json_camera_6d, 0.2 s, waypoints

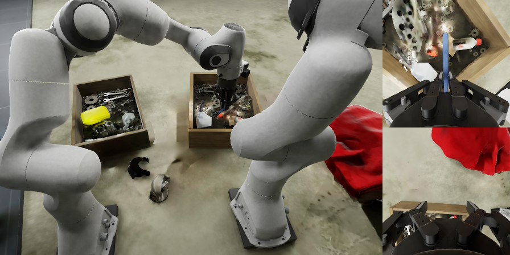R 464 -234 901, 0 70 71, 6 71 -70, 85. L 140 -92 970, 1 71 71, 71 49 -50, 11. Camera 794, 0 -71 -71
{"right": {"position": [0.464, -0.234, 0.901], "rotation": [0.998, -0.044, 0.043, 0.062, 0.709, -0.703], "gripper": 0.085}, "left": {"position": [0.140, -0.092, 0.970], "rotation": [0.703, -0.505, 0.502, 0.712, 0.493, -0.500], "gripper": 0.011}}

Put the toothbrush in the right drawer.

{"right": {"position": [0.464, -0.234, 0.901], "rotation": [0.998, -0.045, 0.042, 0.062, 0.708, -0.703], "gripper": 0.085}, "left": {"position": [0.151, -0.068, 1.013], "rotation": [0.670, -0.521, 0.528, 0.742, 0.466, -0.482], "gripper": 0.000}}
